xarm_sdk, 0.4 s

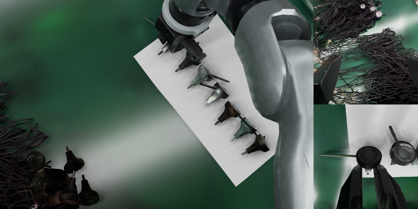R 318 -127 25, -11 24 -97, -93 -36 2, 11. L 221 288 191, 77 -29 -57, -34 -94 2, 82. Camera 150 -43 717, 13 -6 -99, -30 -95 2
right.set_servo_cartesian([317.9, -126.8, 25.2, 179.0, 15.0, -69.3])
right.set_gripper_position(116)
left.set_servo_cartesian([220.6, 287.8, 191.2, 177.8, -55.3, -18.0])
left.set_gripper_position(850)

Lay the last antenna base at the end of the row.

right.set_servo_cartesian([318.5, -130.1, 24.3, 179.0, 14.5, -69.8])
right.set_gripper_position(0)
